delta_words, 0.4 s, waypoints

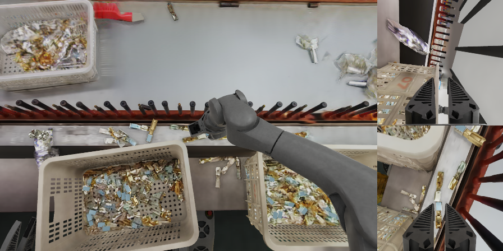R 97 800 194, -2 100 6, -35 -6 93, 34. L -522 724 -139, 20 -8 98, -20 -98 -4, 43. Camera 1004, 2 96 27, 100 -2 0

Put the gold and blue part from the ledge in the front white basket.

R left 2 down 12 near 5 tipnear 1 tipright 1 close 1 L right 0 close 1
